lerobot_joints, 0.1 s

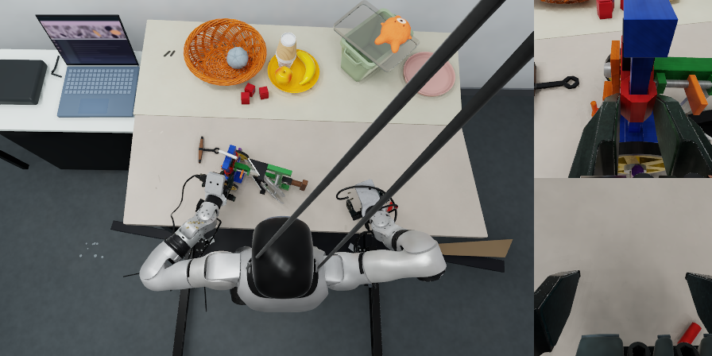R joints -2 -128 52 -39 84 -21 -13, 228 -252 78, 68 5 -74, 33 -91 24, 81. L joints 4 72 -11 -40 -69 13 24, 289 155 84, 89 -28 -35, -29 -96 5, 22. Camera -37 39 1046, 31 0 -95, 1 -100 1
{"right_j1.pos": -2.5, "right_j2.pos": -128.0, "right_j3.pos": 51.7, "right_j4.pos": -39.4, "right_j5.pos": 84.2, "right_j6.pos": -21.3, "right_j7.pos": -13.4, "right_grip.pos": 99, "left_j1.pos": 3.5, "left_j2.pos": 71.6, "left_j3.pos": -11.1, "left_j4.pos": -40.1, "left_j5.pos": -68.6, "left_j6.pos": 13.4, "left_j7.pos": 24.1, "left_grip.pos": 27}

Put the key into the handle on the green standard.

{"right_j1.pos": -5.4, "right_j2.pos": -126.2, "right_j3.pos": 41.6, "right_j4.pos": -24.6, "right_j5.pos": 109.2, "right_j6.pos": 8.8, "right_j7.pos": 3.9, "right_grip.pos": 100, "left_j1.pos": 3.5, "left_j2.pos": 71.6, "left_j3.pos": -11.1, "left_j4.pos": -40.1, "left_j5.pos": -68.6, "left_j6.pos": 13.4, "left_j7.pos": 24.1, "left_grip.pos": 0}
